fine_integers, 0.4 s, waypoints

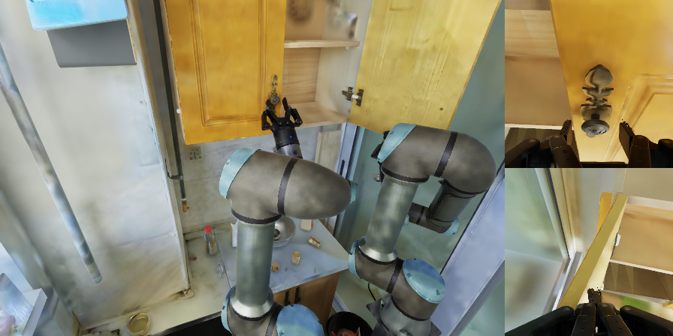R 342 -315 729, 56 -15 81, 26 97 0, 1. L 491 65 846, 71 -4 71, 6 100 0, 57. Camera -269 436 1055, 82 -31 -49, -35 -94 0
34216,-31499,72893,806,6159,-2509,51,49136,6479,84616,208,7848,-586,5659

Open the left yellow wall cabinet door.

34259,-31423,72861,813,6075,-2496,4,49768,6456,85216,121,7865,-366,22
